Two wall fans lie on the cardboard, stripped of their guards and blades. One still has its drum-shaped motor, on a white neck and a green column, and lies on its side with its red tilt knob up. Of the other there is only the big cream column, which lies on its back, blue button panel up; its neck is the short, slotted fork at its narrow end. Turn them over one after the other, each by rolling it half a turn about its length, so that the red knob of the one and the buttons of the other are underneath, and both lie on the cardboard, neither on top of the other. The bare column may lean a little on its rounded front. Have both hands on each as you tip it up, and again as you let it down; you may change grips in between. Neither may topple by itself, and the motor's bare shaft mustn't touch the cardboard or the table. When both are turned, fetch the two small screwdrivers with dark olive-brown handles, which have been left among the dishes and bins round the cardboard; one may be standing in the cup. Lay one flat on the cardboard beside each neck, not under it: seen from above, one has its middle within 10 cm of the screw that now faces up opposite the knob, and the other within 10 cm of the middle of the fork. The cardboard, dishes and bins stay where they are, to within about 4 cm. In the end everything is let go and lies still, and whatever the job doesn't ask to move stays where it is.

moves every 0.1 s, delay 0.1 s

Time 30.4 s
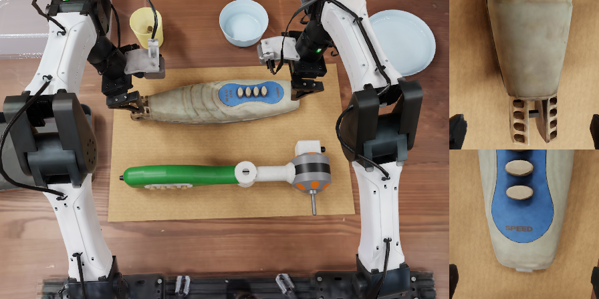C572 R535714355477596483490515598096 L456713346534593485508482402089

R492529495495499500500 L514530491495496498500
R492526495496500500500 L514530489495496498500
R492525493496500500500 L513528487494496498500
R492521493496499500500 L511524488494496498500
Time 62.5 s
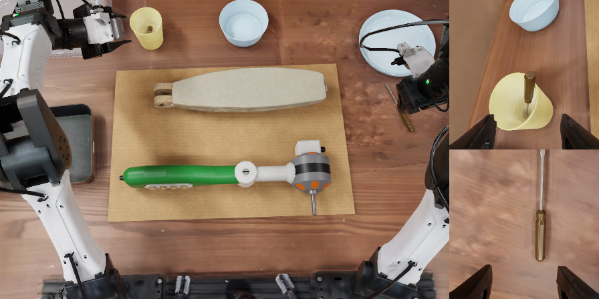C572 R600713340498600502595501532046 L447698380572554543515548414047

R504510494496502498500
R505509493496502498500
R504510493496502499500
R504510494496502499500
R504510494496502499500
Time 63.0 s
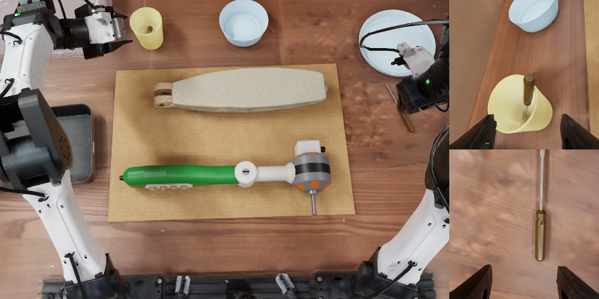C572 R600713340498600502595501532046 L448698380572555543515548413047

R504509493496502498500
R504509493496502498500 L499498500
R504510493496502499500 L500498500
R504510494496502499500 L500498500
R504509493496502499500 L500498500
R504509493496502499500 L500498500
R507523493496501499500 L505502503501502500500
R511536493496500498500 L511506506502504501500
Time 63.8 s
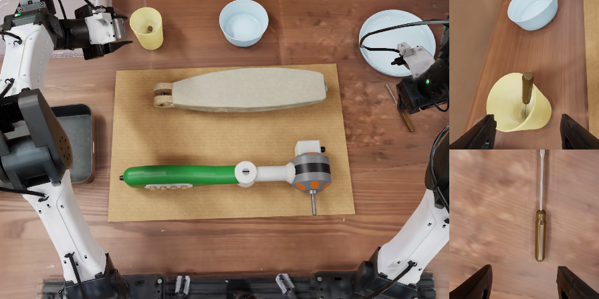C572 R600713341499600503595500532046 L447699380571555543515547413047

R511548490495498499500 L517511510502506501500
R510552487494497499500 L520516514503507501500
R507546487494497499500 L518516514503506501500
R506540488494497499500 L516513514504505501500
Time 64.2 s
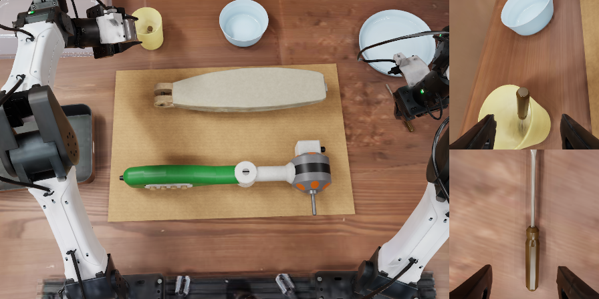C572 R603726341499600503594500534046 L454704381574556538511546412047

R505533489495498499500 L512507514505503501500
R505529489495499499500 L510504513505502501500
R504524489495500499500 L507503511503501501500
R504527488495501499500 L505505510
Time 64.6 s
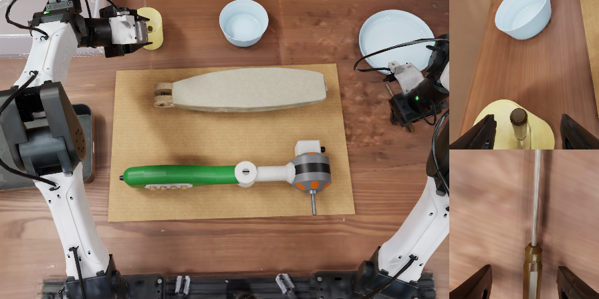C572 R603731341499600503593500536046 L458706383574555537508549413047

R504527488494501500500 L502504509
R503526487494501500500 L500502508
R503526487494501500500 L499500507
R503526487494501499500 L499499507
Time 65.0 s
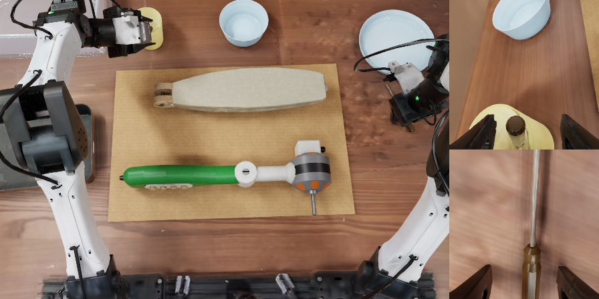C572 R603731341499600504593500536046 L459707384574556537508548413047

R504526487494501499500 L499499507
R504526487494501499500 L499499507
R503526487494501500460 L500499507502500500460
R503526487494501500460 L500499505502500500460
R503527484492501499476 L500500505502500500477
R504526483492501499489 L500501503501500500489
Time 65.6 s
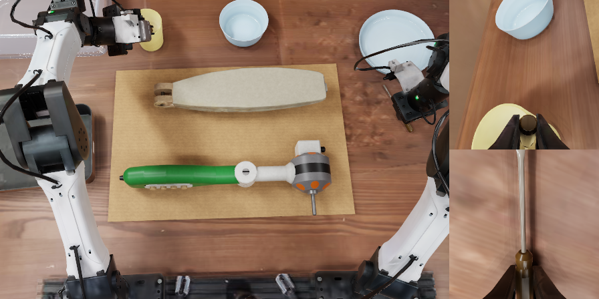C572 R603731342498600506593500536012 L459706385574555538508549413011

R504526483492501499489 L500501503500501500489
R504527483492501499489 L500501503500501500489
R506512486492501499490 L500497503
R507497489492501499490 L501493502
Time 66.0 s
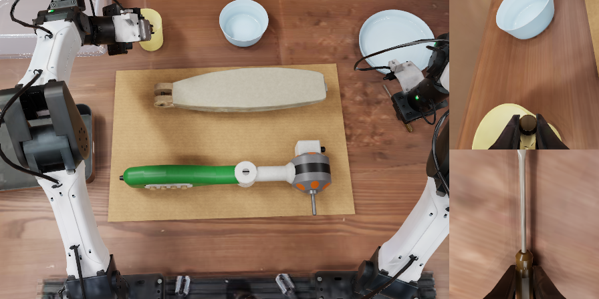C572 R603731341498600504593501536012 L459706385574556537508548413011

R508489493493501498490 L501491502
R509476499496501497490 L502477500
R509466503499501497490 L503464498
R508460502500501497490 L503451497504500501490
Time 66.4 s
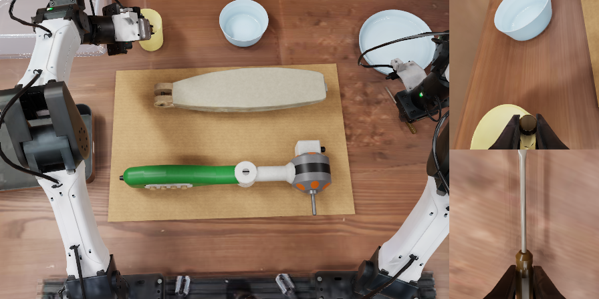C572 R603724339496600496593505536012 L459705383575557535508544411011

R508454504502501496490 L503440498506500501490
R509462505503501496490 L503432498508500501490
R509473506505501495490 L502430500510500501490
R508484503503501496490 L502436499509500501490
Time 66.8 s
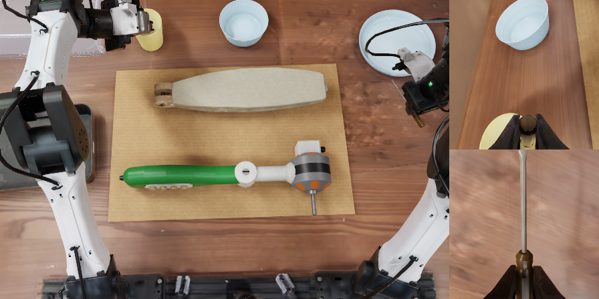C572 R603717340497600498593504536012 L460693382574557534508544410011

R507489500501501497490 L501451499508500501490
R507490500501501497490 L501458499507500500490
R507490501502501497490 L501461498506500500490
R508490501502501496490 L501459498506500500490
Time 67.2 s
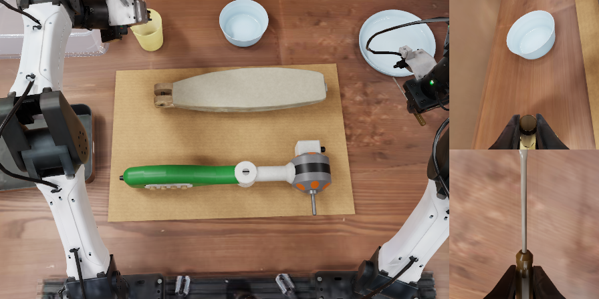C572 R603716340496600497593504536012 L460688382574557535508544411011

R508490501502501496490 L501460498507500501490
R507490500501501496490 L502461498507501501490
R507490500501501497490 L502462498507501501490
R507490501502501497490 L501461499508500501490
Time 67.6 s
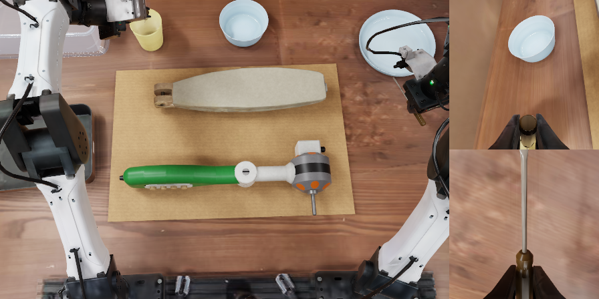C572 R603716340497600497593504536012 L461684382574557535508544411011

R507490501502501497490 L501466498507500500490
R507490501502501497490 L501468497506500500490
R508490500502501496490 L501469497506500500490
R508490500502501496490 L501468498507501500490
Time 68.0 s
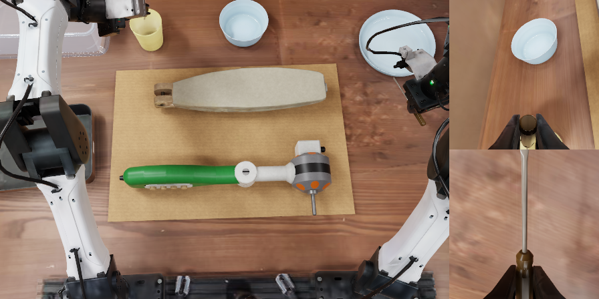C572 R603716340497600497593504536011 L461683381574557535508544411011

R507490500501501496490 L501469498507501500490
R507490499501501497490 L501469498507501501490
R507490501502501497490 L501473498506501500490
R507490501502501497490 L501473499507501500490
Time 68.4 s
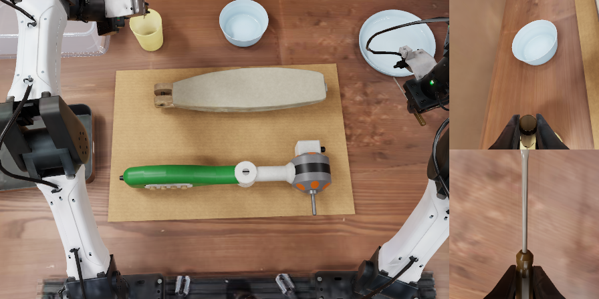C572 R603716340497600497593504536011 L461682381574557535508545411011

R507490501502501497490 L501475499507501500490
R507490501502501496490 L501475498506501500490
R508490501502501496490 L501475498506501500490
R507490500501501497490 L501475499506501500490
R507490500501501497490 L501475499507501500490
R507490501502501497490 L501476499507501500490
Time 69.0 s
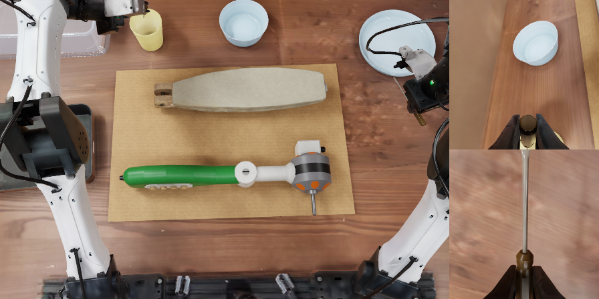C572 R603716340497600497593504536011 L461681381574557535508545411011

R507490501502501496490 L501478498506501500490
R507490501502501496490 L501478498506501500490
R507490500501501497490 L501478498506501500490
R507490500501501497490 L501478498506501500490
R507490501502501497490 L501478498506501500490
R507490501502501497490 L501478498505501500490
R507490501502501496490 L501479497505501500490
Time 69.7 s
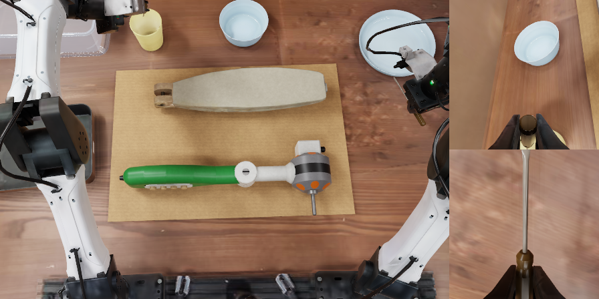C572 R603716340497600497593504536011 L461680382574557536508546412011

R507490500502501496490 L501481498505501500490
R507490500501501497490 L501484498504501500490
R507490500501501497490 L501486498504501500490
R507490501502501497490 L501488499503501500490
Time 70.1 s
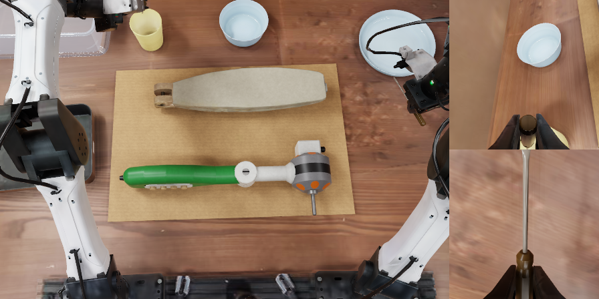C572 R603716340497600497593504536012 L461679381574556537508547412011

R507490501502501496490 L501488498503501500490
R507490501502501496490 L504492491503500504490
R507490500501501497490 L506496483502499508490
R507490500501501497490 L509503471500498514490
R507490501502501497490 L510510465499497518490
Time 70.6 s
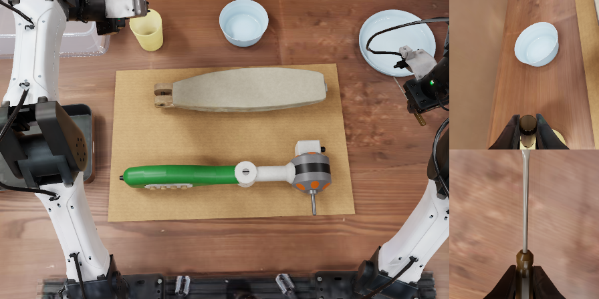C572 R603716340497600497593504536012 L463679377571560538505549413011

R507490501502501497490 L507513470498497517490
R507490501502501496490 L504518470497496518490
R507490500501501496490 L502522469497494520490
R507490500501501497490 L501521472497494518490
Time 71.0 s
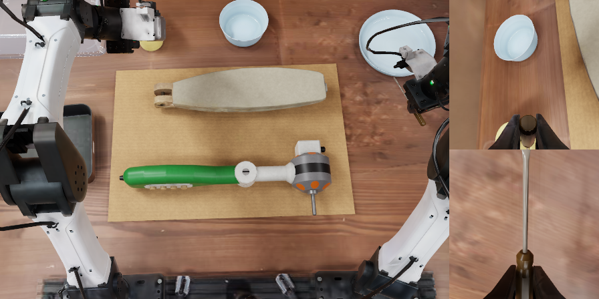C572 R603716340497600497593504536012 L468684364557573537496547412011

R507490501502501497490 L502518471497494519490
R507490501502501497490 L501520469497494521490
R507490501502501497490 L500519472497494519490
R507490501502501496490 L500520472497493519490
